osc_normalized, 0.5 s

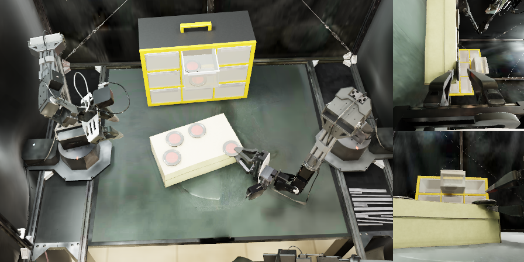R -60 -65 103, 58 82 0, -1 1 100, 42. L -58 303 268, 15 -69 -71, 97 23 -1, 61. Camera -747 101 1264, 56 -3 -83, -4 -100 0

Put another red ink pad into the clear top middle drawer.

[0.011, -0.012, -0.033, 0.007, 0.004, -0.001, 1.00, 0.000, 0.000, 0.000, 0.000, 0.000, 0.000, -1.00]
